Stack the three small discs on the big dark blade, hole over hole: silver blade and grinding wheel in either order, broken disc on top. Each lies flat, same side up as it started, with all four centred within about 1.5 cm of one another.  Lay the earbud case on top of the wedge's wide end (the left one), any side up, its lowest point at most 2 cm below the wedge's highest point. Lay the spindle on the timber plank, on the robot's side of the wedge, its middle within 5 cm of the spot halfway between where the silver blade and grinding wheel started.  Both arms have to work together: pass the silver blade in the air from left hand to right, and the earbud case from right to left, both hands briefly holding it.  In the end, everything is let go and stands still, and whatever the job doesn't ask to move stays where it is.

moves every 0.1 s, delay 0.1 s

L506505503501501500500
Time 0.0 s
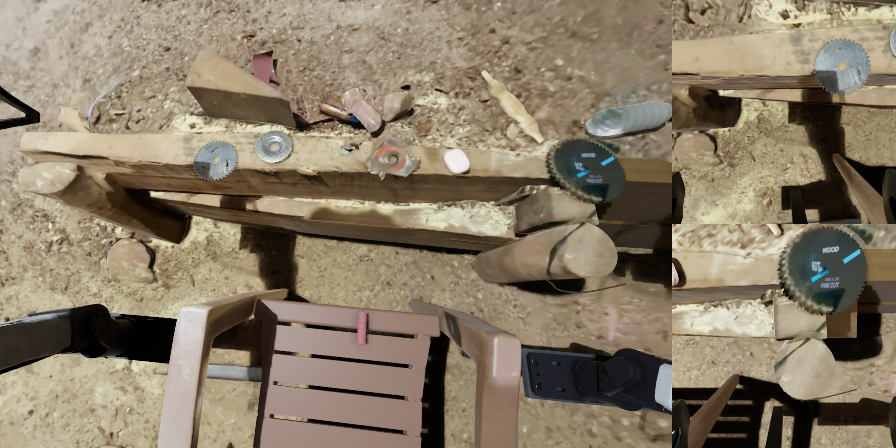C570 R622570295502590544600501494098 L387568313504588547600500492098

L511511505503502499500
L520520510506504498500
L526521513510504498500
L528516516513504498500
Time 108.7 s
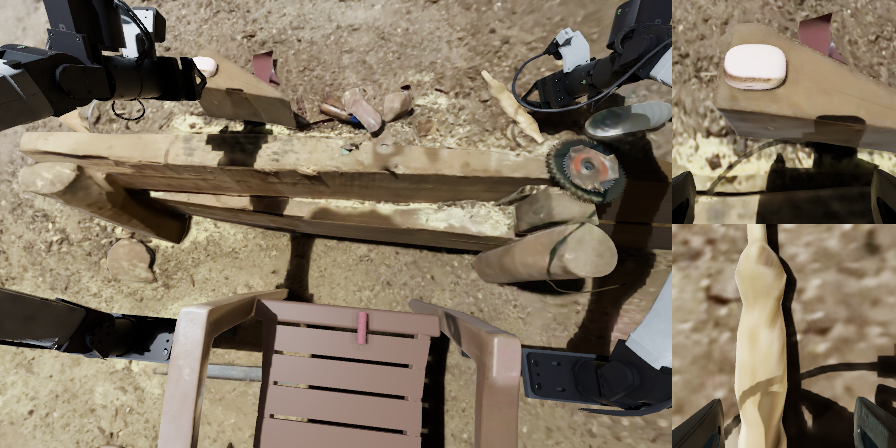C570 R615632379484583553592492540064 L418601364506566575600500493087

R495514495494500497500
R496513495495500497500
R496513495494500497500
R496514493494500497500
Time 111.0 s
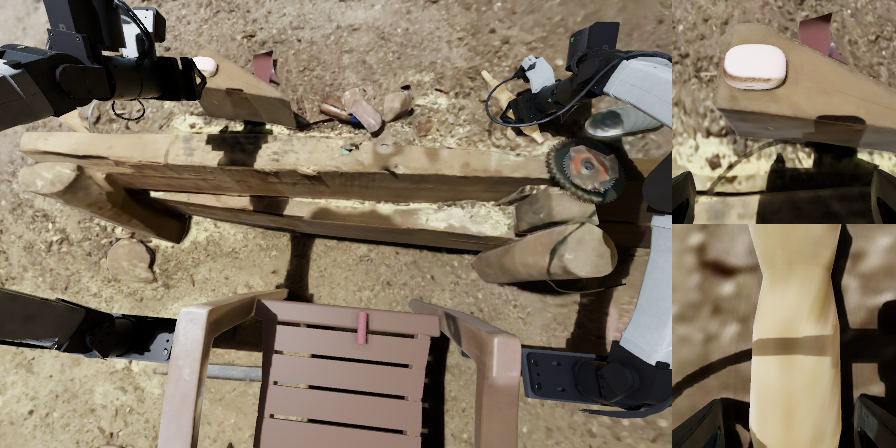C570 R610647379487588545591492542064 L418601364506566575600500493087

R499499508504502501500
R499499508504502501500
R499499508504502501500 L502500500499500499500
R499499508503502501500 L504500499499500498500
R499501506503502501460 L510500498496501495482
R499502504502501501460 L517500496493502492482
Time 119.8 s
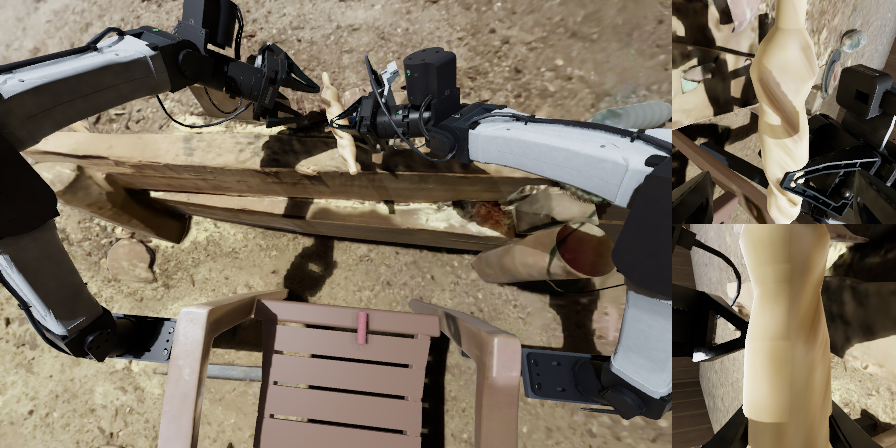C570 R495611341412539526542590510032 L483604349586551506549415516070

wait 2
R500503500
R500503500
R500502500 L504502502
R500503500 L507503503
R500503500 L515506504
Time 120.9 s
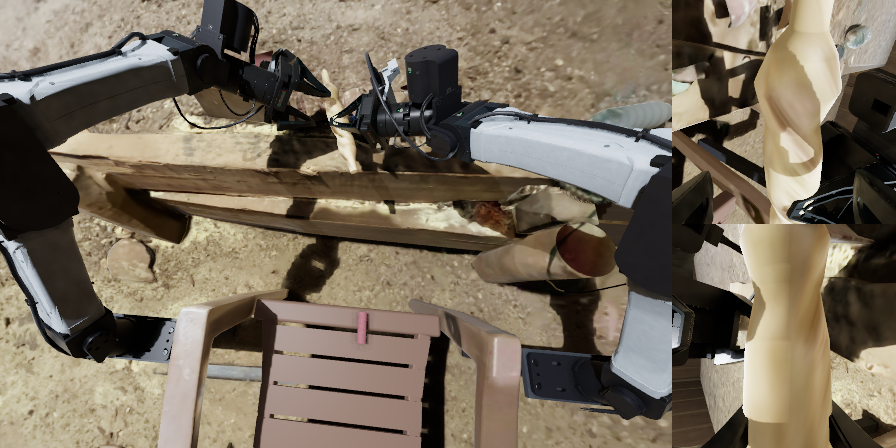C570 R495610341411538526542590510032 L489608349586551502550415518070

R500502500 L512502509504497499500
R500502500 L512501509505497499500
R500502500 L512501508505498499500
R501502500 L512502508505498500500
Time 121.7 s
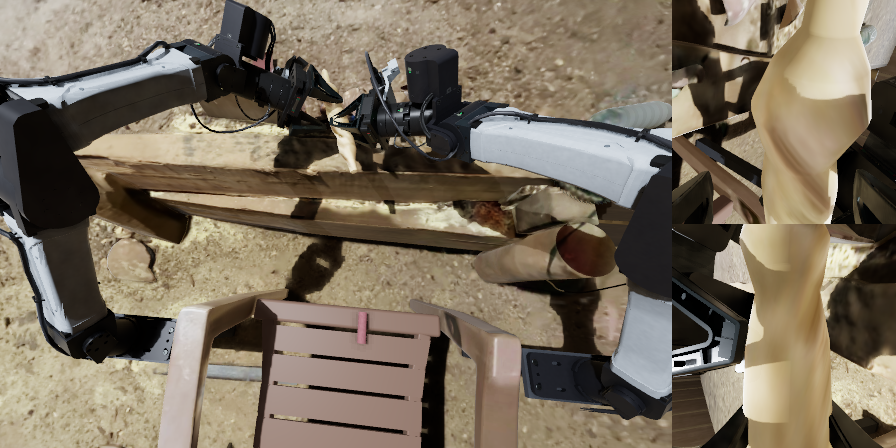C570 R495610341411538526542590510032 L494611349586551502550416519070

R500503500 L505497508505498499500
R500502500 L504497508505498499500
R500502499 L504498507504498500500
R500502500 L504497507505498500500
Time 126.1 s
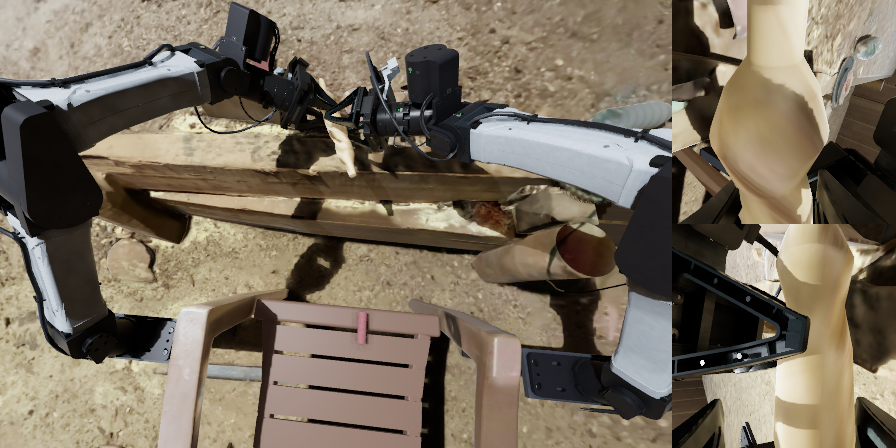C570 R495609341411536527540591512064 L494613351584554506553417519034

R526496489497500498500 L505488502503502495490
R537489486497500498500 L504488502503501495490
R537484487 L503489502503501495490
R538481485 L497489501501498497490
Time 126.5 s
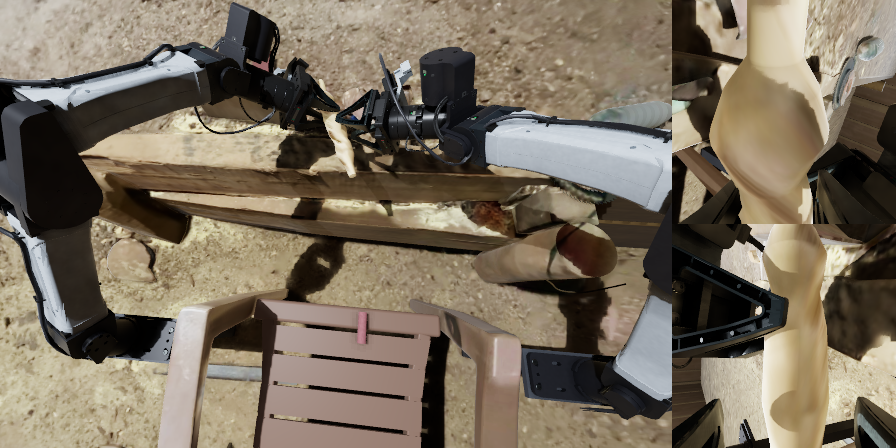C570 R502608339412538529542590510065 L494613351584554506553417519034

R537485480498497499500 L491489501500495498490
R539491476497496498500 L486486502499492499490
R541493475496496498500 L480477505500488500490
R541493474495496498500 L475467510501485500490
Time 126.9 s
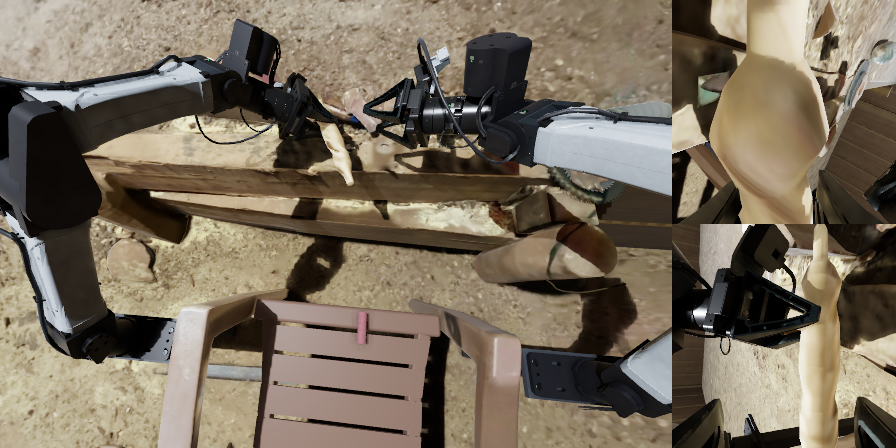C570 R514601337412536531541590512065 L492620348581558504555421528034

R541495472494495498500 L472461512502483501490
R536500472493495497500 L467464513501480502490
R531504472492495497500 L461472511498478504490
R519511476490495497500 L457479509496476506490
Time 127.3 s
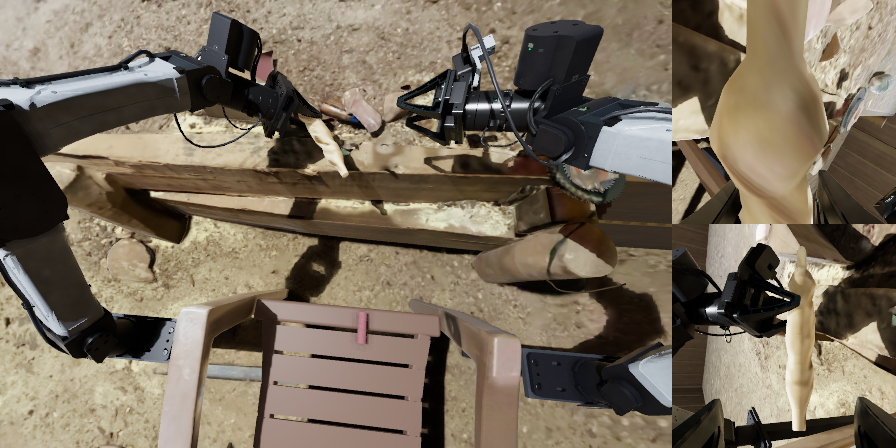C570 R526594333411533533540590516065 L484616349577562514554425539034

R510516479489495497500 L454482508494474507490
R505518482489496497500 L453485506493474508490
R504519483489496496500 L452486505492473508490
R504518484490497497500 L451488504492473509490
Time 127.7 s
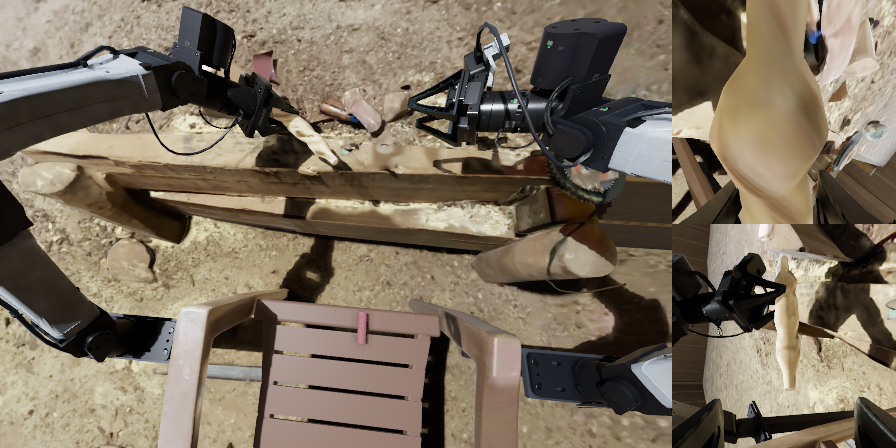C570 R529593332411533532539590517065 L471615350567570525549433556034

R504516485490497497500 L450490503492473509490
R504514487491497497500 L450492502491473509490
R503510490492498497500 L449493501491473510490
R503507493494499498500 L449495500491473510490
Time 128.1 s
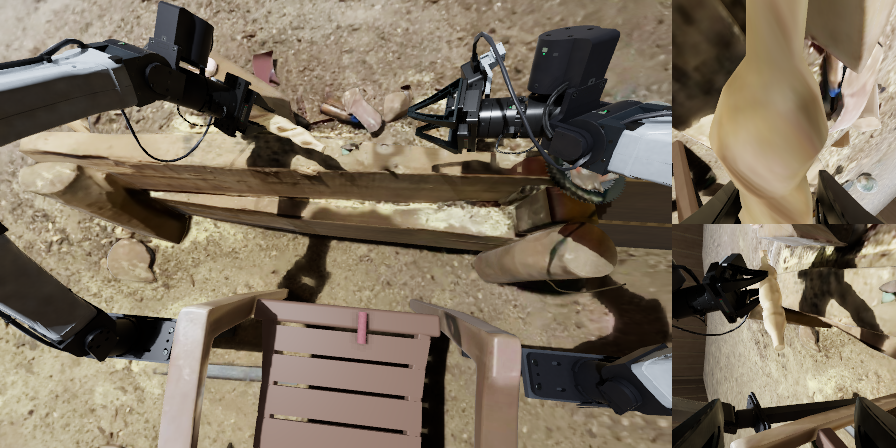C570 R529596329411536528540591513065 L459616351553579532539444573034

R502504496496500499500 L448495499491473510490
R501501499 L447496498491473510490
L447496497491472510490
L451500497492475510490
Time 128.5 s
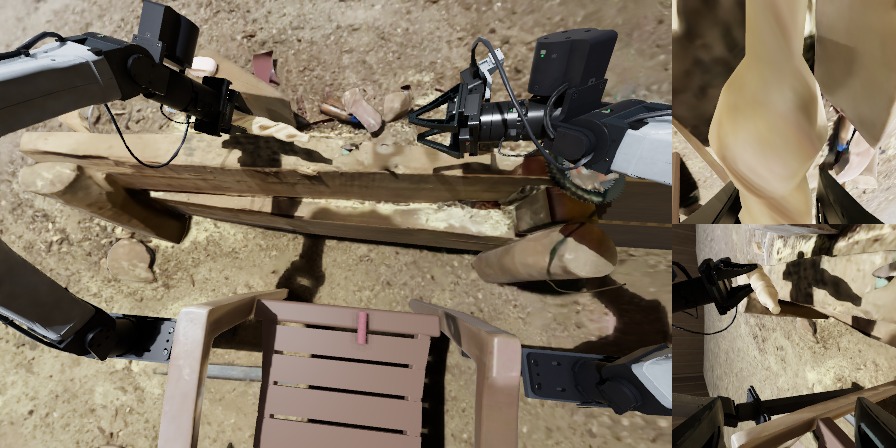C570 R530597327411538526542590510065 L446619352537587533525456586034

L455503497493477509490
L467513497496483507490
L476525497497488505490
L484535497499492504490
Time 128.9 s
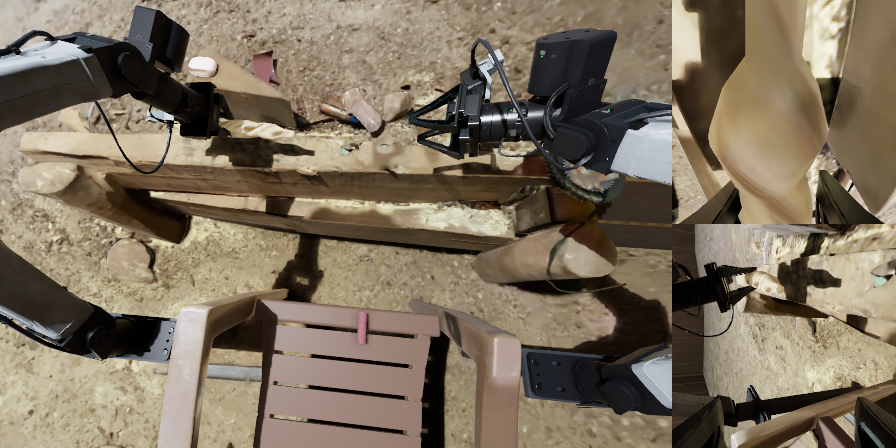C570 R530597327411538526542590510065 L435624351525592532512465593034

L490537504502494503490
L492532510504495502490
L494530512504496501490
L495522511504497501490
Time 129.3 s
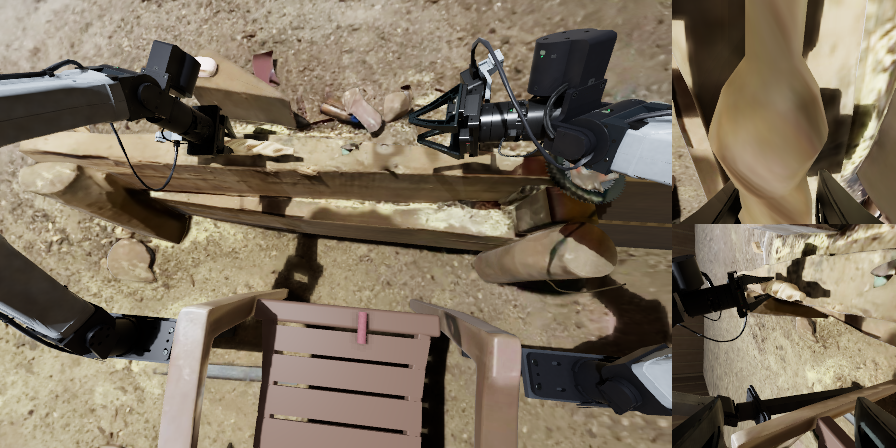C570 R530597327411538526542590510065 L433635348522593530510468594034

L494516510504497501490
L494509509503497501490
L494506508502497502490
L493506507502497502490
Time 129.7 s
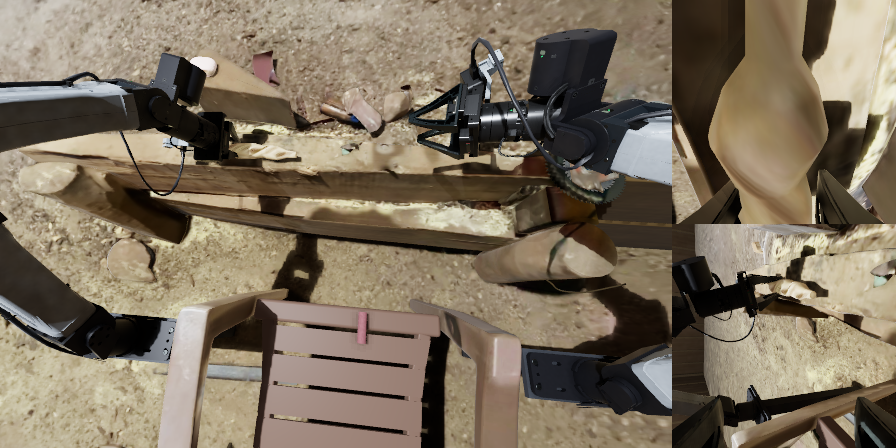C570 R530597327411538526542590509065 L434639349523592532509466593034

L493506506501497502490
L493506505501497502490
L492506504501497502490
L493506504501497502490
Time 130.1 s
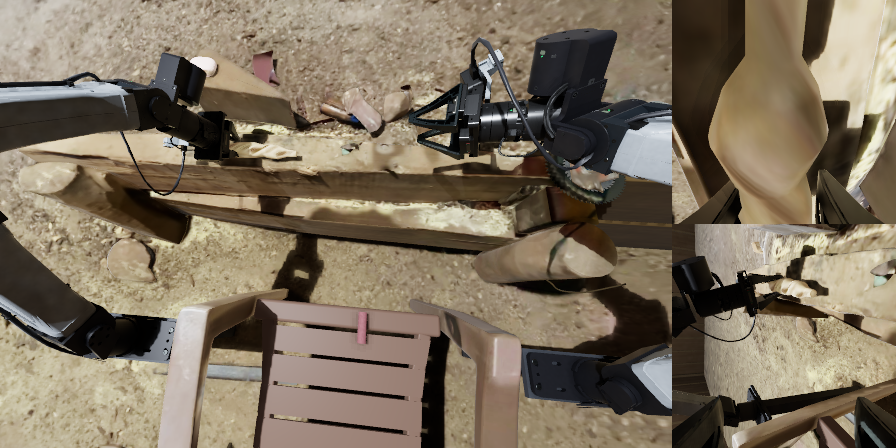C570 R530597327411538526542591509065 L434639350523592533509465593034

L493506503500497502490
L494505501
L494505500
L495504500499499502522
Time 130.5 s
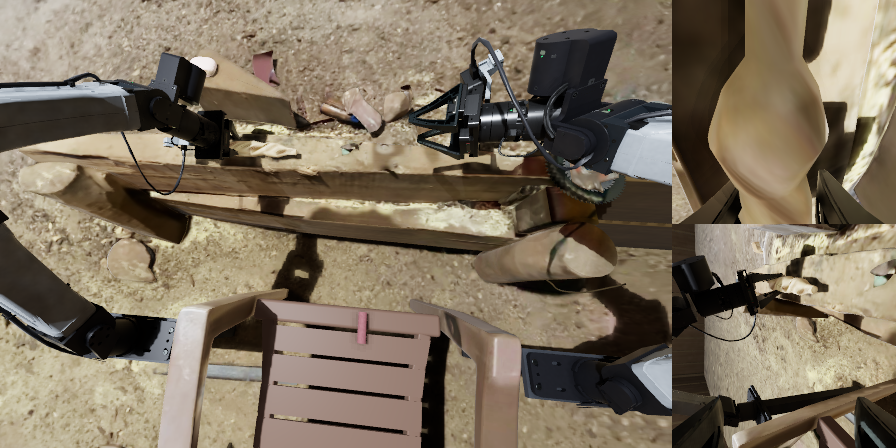C570 R530597327411538526542591509065 L434639351522591534508464593034

L494503500499499502522
L496500499499499502516
L499496494
L499486491
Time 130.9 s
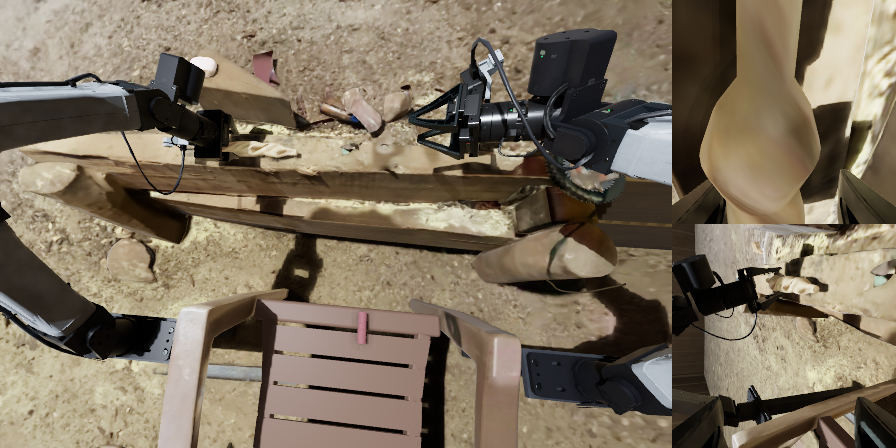C570 R530597327411538526542591509065 L432639352521591535506463593055

L498476489
L496463482
L494450477
L496448478
L496446477
L496454474
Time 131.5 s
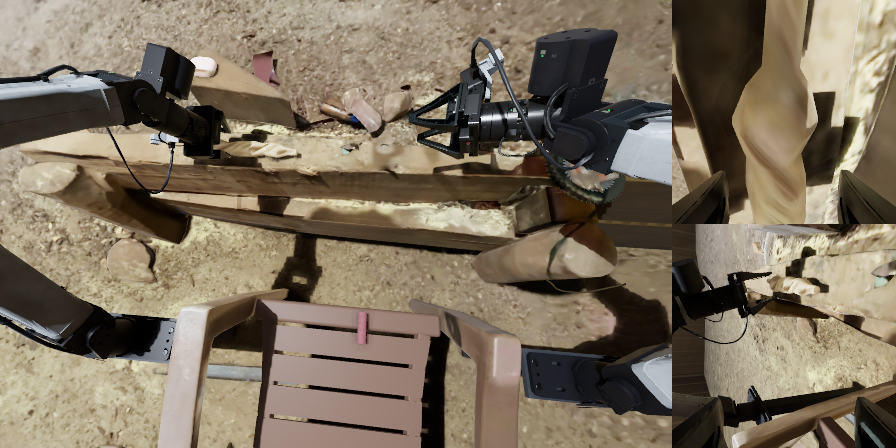C570 R530597327411538526541591509065 L430632349519592535505464593055

L495460472499503499500
L495465471498503499500
L496470472498503499500
L498476475498504499500
